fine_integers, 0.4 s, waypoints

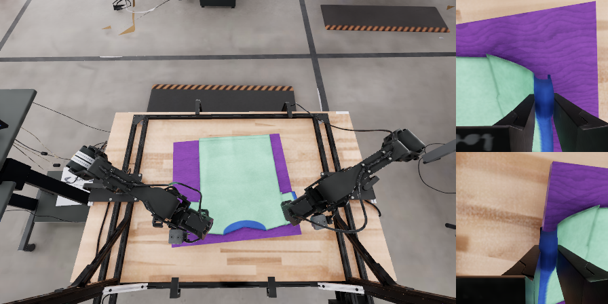R -124 -255 138, -8 1 -100, -22 98 3, 12. L -163 165 139, -9 -2 -100, 5 100 -2, 11. Camera -253 8 928, 42 0 -91, -1 -100 -1
-12421,-25493,13772,3331,-30443,-278,1162,-16269,16472,13853,-759,-30531,349,1149

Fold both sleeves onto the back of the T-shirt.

-12563,-24664,15621,3019,-30029,-1175,0,-16231,15704,15630,-312,-30132,1193,0
